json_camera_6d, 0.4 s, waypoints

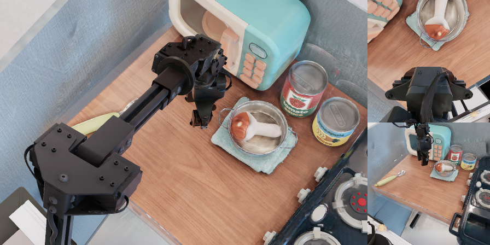R 21 -22 867, -2 45 89, 16 88 -44, 40. Camera 864, 0 -43 -90
{"arm": {"position": [0.021, -0.022, 0.867], "rotation": [0.987, -0.134, 0.093, 0.162, 0.881, -0.444], "gripper": 0.040}}

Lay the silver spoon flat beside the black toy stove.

{"arm": {"position": [-0.140, -0.028, 0.884], "rotation": [0.931, -0.324, 0.169, 0.365, 0.836, -0.409], "gripper": 0.041}}
